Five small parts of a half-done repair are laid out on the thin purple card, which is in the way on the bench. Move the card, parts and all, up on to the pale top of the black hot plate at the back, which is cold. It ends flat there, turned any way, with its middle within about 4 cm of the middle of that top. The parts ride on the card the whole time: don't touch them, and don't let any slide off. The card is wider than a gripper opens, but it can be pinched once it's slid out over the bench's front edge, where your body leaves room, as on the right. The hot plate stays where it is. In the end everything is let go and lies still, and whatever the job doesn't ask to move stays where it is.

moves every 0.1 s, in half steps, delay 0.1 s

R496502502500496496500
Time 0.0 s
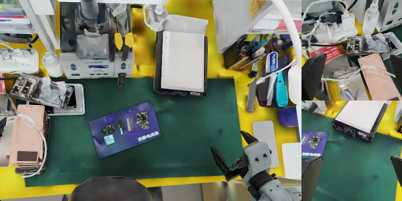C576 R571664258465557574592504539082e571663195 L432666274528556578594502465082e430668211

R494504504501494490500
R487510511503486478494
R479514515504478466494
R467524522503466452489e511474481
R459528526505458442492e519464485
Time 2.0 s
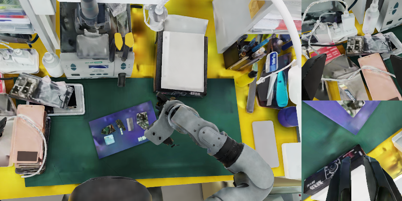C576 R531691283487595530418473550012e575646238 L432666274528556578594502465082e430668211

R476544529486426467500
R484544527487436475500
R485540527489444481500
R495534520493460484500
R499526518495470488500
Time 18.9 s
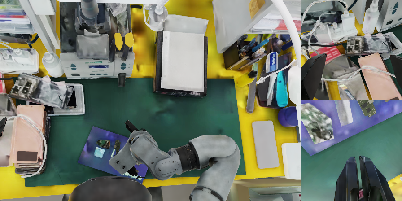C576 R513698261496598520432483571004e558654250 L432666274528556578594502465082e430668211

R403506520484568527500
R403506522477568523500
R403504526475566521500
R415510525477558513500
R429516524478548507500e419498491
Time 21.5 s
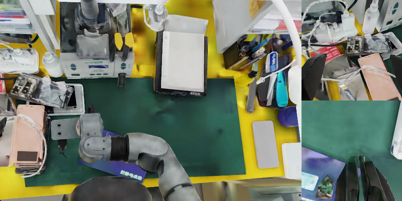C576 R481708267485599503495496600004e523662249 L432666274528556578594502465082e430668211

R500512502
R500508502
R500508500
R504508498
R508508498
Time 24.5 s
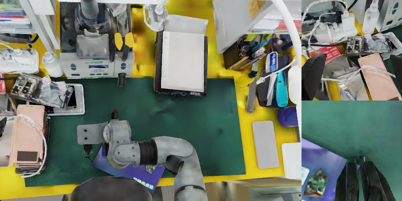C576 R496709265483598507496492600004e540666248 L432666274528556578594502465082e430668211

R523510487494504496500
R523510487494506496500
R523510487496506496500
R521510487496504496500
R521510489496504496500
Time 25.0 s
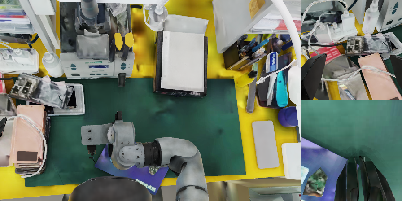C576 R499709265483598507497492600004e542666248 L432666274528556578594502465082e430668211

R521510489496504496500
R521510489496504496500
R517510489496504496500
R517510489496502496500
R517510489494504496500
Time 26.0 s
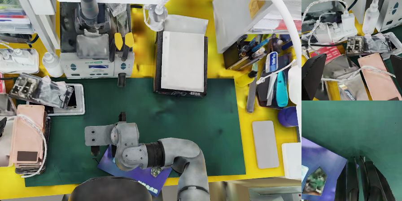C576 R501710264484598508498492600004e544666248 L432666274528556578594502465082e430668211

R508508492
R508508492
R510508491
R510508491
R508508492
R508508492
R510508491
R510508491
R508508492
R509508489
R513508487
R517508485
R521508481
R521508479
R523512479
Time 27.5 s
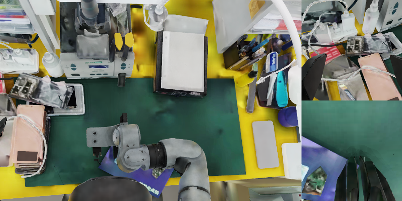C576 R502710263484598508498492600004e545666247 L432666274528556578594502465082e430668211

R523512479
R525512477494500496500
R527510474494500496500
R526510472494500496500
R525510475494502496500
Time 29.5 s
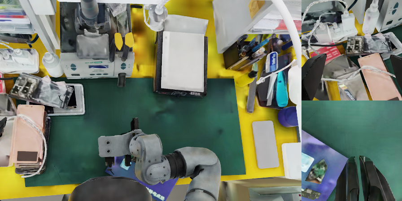C576 R506699261470594515495482598004e554667243 L432666274528556578594502465082e430668211

hold
R502504496
R502504496
R502504496
R502502496
R502502496
R502502496
hold
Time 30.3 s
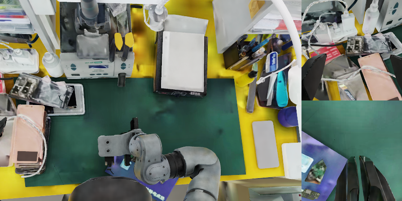C576 R506699261470594515495482598004e555667243 L432666274528556578594502465082e430668211

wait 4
R506500496504498502500
R512498493506494504500
R523492485515488509505
R531486478521482515505
R544478467531476520512
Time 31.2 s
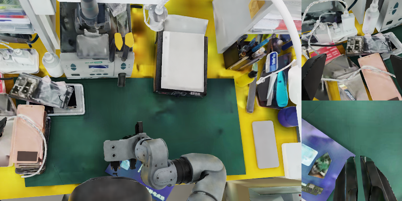C576 R510700258468593518493479598007e560667235 L432666274528556578594502465082e430668211

R548472461539468524510
R550464461552466525516
R558454471565466520512
R556454459567464520517e537330372
R545458445564468526512e503350406
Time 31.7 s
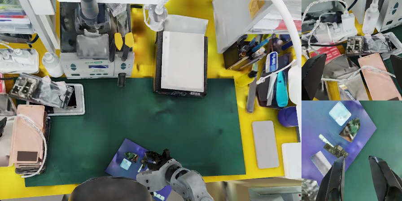C576 R526698245453581534480452586030e574656193 L432666274528556578594502465082e430668211

R552468435561474525518
R560478424559476517513
R563490412555480513513
R563500402551484511507
R557516403543488510506
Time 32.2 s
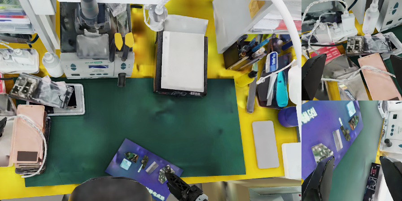C576 R539693231437551558476416549055e570636177 L432666274528556578594502465082e430668211

R551528407537492508500
R536540426526496507500
R527548438520498507500
R514546457512498505500
R508544465504500506500e509536522
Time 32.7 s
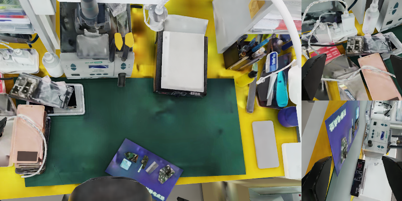C576 R547699218430529565479404519060e566645175 L432666274528556578594502465082e430668211

R503532474498502504500e515516519
R503522480496504502500
R503510482496506502500
R505504484496506502500
R505502486494506502500
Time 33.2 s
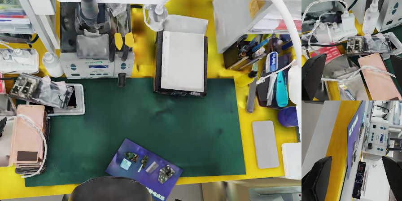C576 R547705216428525565480403515060e567651178 L432666274528556578594502465082e430668211

R503502486494504502500
R503502488494504502500
R503502488494504500500
R503502486494504500500
R505502486494504500500
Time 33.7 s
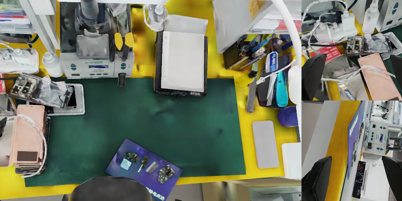C576 R547705216428524565480403514060e567651178 L432666274528556578594502465082e430668211

R505502486492504500500
R505502484492504500500
R505502486492504500500
R505502486494506500500
R503502486494506500500
R505502486494504500500
R505502486492504500500
R505502484492504500500
R505502486494504500500
R505502486494504500500
R505502486494504500500
R503500486494504500500
R503500486494504500500
R505502486492504500500
R505502486492504500500
R505502486494504500500
R505500486494504500500
R503500486494504500500
R499502490494504504500
R496502494496506506500
R486504501499506510500
R480506505501506514500e505512512
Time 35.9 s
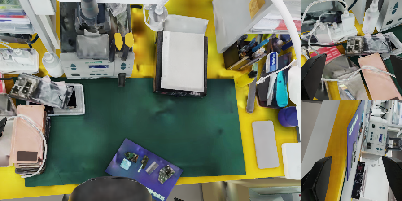C576 R546705217428523566481403513060e567652179 L432666274528556578594502465082e430668211

R476508509503506516500e507518518
R476508509503506516500
R482508501499508512500
R488506497496506508500
R497504490494504504500
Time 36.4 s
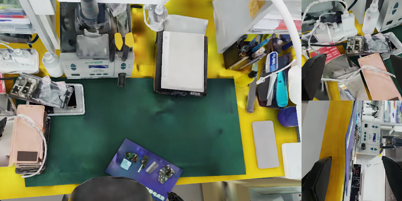C576 R540706221427512567491401508060e567657182 L432666274528556578594502465082e430668211

R501504488494504502500e506496504
R503504486494504502460e506494504
R505504488494504502460
R503504488494504502460
R505502486494504500473
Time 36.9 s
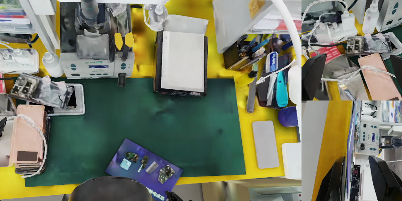C576 R540706222427510568492401507027e568657183 L432666274528556578594502465082e430668211

R505502486494504500488
R505504486492504500500
R505504486492504500500
R505504486492504500500
R505500488494504500499
R505498488494504500499
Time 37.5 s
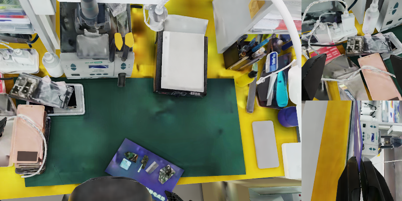C576 R540706222427509568493400506002e568657183 L432666274528556578594502465082e430668211

R504488494496504502499
R504478498
R504462506500504506499
R505448516502506508499
R508440530504512508499e520456499
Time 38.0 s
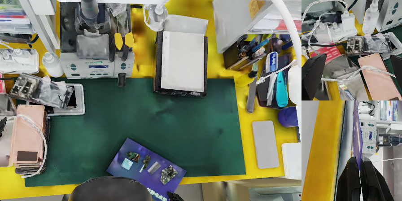C576 R540701222428509569494400507002e569653182 L432666274528556578594502465082e430668211

R510434541504516508499e520452499
R513440557504524508499
R516448567504530508499
R523460581504536506499
R525470585502540504499
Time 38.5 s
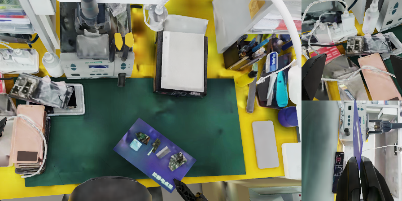C576 R543690233438504578498400503002e572646181 L432666274528556578594502465082e430668211

R529482592500544504499
R530490596500546502499
R528494605500546502499
R526494607500544502499
R522496611500542502499
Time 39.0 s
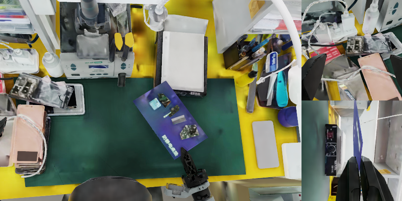C576 R548687255466502594500400502002e569653182 L432666274528556578594502465082e430668211

R518498613498542502499
R512502611496536502499
R510504606496532500499
R509512588496526498499
R510520576494522498499
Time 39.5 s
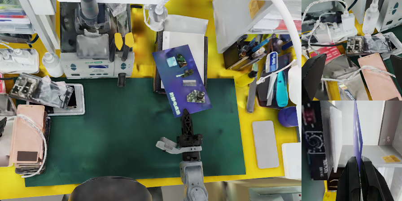C576 R550686281493501600503400502002e562670192 L432666274528556578594502465082e430668211

R507522554494514498499
R504520540496510498499
R503518522498506498499
R501514516
R499508510
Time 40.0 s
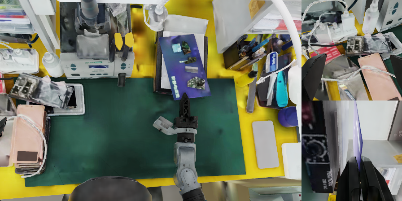C576 R551691291502506600503400506002e558676202 L432666274528556578594502465082e430668211

R496500508
R496496504
R496492504
R496490504
R496490504
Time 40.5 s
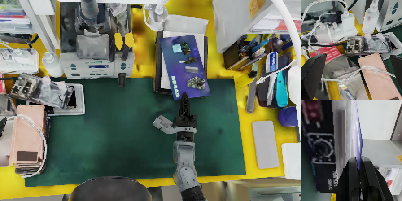C576 R551693292503506600502400506002e558676203 L432666274528556578594502465082e430668211

R496490502
R496490502
R496492502
R496492502
R496492502
R496492502
R496492502
R496492502
R496492502
R498494502
R498496502
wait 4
R500502500498500500499
R500506502496500500499
R500508504494500500499
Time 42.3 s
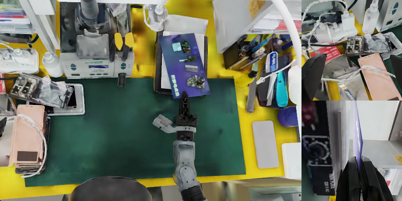C576 R551692293503505600502400505002e558676204 L432666274528556578594502465082e430668211

R500510504
R502510502496500500514
R502510500496500500508
R502508498496500500515
R502506498498500500510
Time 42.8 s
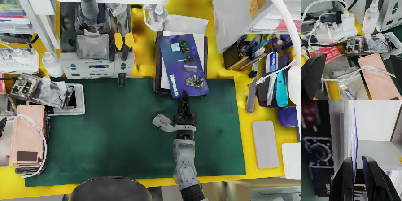C576 R551692293503506600502400506012e558677204 L432666274528556578594502465082e430668211

R502506498498500500521
R504506498498500500516
R504508498498500500509
R504508498
R504508494
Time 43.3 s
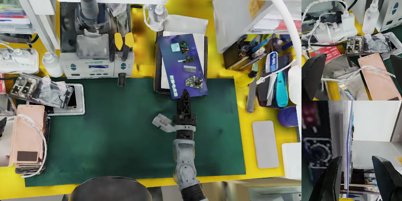C576 R551692293502506600502400506035e558676204 L432666274528556578594502465082e430668211

R503506488
R502506472
R502502460
R499496452
R497490452
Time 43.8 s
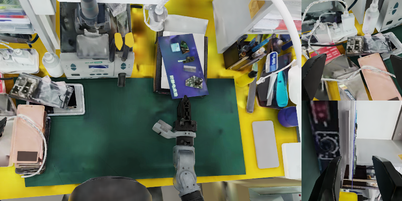C576 R551694288502508600503400508036e558675200 L432666274528556578594502465082e430668211

R497480448
R499472446
R498472456
R496474470
R497486484
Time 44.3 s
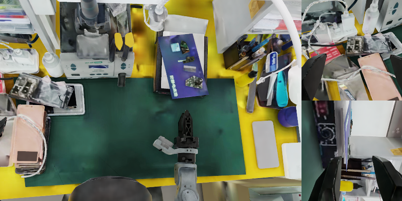C576 R551689277502507600503400507036e559671190 L432666274528556578594502465082e430668211

R500496492
R502504496
R502506496
R502506496
R502506496
R502506496
R502506496
R502504496
R500504496
hold
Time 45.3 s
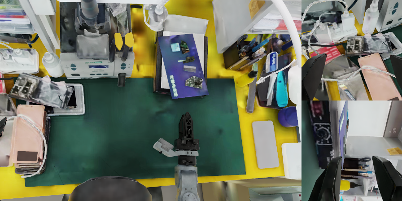C576 R550688276502507600503400507036e559670188 L432666274528556578594502465082e430668211

hold
hold
hold
hold
hold
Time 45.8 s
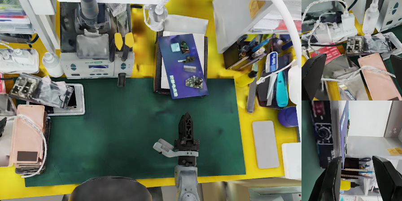C576 R550688276502507600502400507036e559670188 L432666274528556578594502465082e430668211

hold
hold
hold
hold
hold
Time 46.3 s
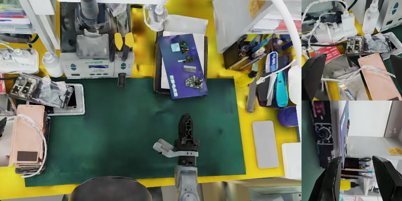C576 R550688276502507600503400507036e559670188 L432666274528556578594502465082e430668211

hold
hold
hold
hold
hold
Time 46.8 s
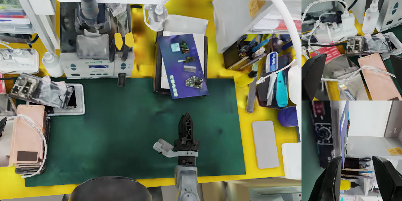C576 R550688276502507600503400507036e559670188 L432666274528556578594502465082e430668211

done
